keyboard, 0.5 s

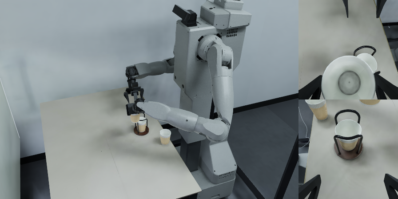R -96 1158 1676, 19 64 -74, -97 -1 -26, 89. L -90 1086 1475, -19 67 72, 97 1 25, 71. Camera 1317, 0 56 83, 100 0 0

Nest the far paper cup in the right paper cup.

L> d20 f5 w35 q1 j1 x1
